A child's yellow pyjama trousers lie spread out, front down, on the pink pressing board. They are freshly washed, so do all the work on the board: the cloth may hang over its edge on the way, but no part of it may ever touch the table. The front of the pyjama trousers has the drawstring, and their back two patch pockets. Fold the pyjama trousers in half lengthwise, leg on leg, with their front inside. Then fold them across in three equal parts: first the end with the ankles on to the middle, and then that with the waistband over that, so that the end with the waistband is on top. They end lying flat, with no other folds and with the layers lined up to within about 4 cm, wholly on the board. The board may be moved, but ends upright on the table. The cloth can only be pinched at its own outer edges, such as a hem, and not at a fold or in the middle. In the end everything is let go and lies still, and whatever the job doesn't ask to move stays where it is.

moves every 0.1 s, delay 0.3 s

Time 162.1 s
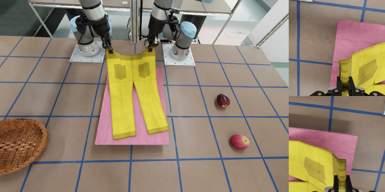C560 R462614386514599502487500599011 L515614393487599498513500401011

R513387508500506501490 L516387495500506501490
R512388506500506501490 L514388494500506500490
R510388505500505501490 L513389494500505500490
R508389502500504500490 L510390493500504500490
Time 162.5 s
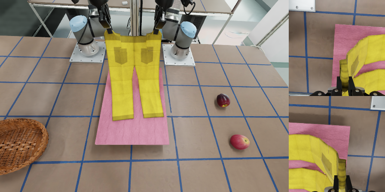C560 R466583388514599501493500600011 L519583392486599499506500400011

R506390500 L508391493
R503395507 L505395503
R501399515 L502399512
R500419537 L501419535
